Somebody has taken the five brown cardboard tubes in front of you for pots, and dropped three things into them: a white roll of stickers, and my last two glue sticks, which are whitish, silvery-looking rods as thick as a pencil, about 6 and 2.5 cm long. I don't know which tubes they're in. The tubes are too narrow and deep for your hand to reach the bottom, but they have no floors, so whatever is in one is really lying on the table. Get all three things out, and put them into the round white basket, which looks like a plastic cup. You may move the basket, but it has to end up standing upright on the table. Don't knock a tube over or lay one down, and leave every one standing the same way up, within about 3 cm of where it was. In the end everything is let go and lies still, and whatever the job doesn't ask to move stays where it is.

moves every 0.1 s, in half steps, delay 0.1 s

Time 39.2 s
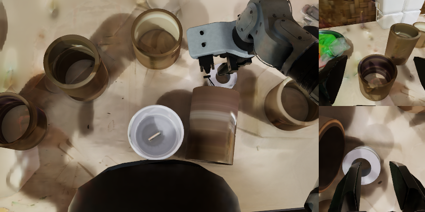C581 R532667299477597489491509599032e564607267 L438633262526525593597498474082e456640200

R502524498
R504522498
R504522498
R504522497
R504518497
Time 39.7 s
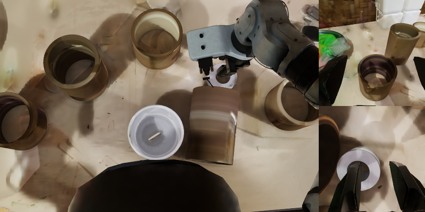C581 R532670299476597489491509599032e563608267 L438633262526525593597498474082e456640200

R502514496
R502510498
R502508496
R504508497
R502506496
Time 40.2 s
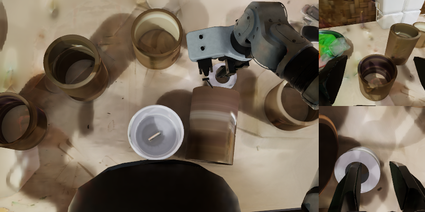C581 R532671299477597489491509599032e563609267 L438633262526525593597498474082e456640200

R502508496
R502506496
R502504498
hold
hold
